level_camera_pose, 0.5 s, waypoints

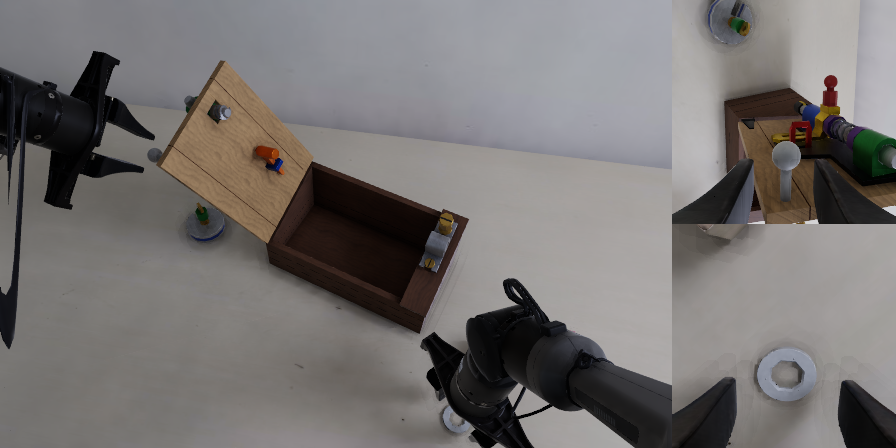R 159 662 200, 0 100 1, 56 1 -83, 53. L -233 427 426, 45 80 40, 31 -56 77, 33. Camera 697, 0 80 60, 100 0 0
R540666300500600501556501417053 L442607357545580540531444577033

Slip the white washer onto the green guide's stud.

R540671300498600500554501416050 L442607357545580540531444577034
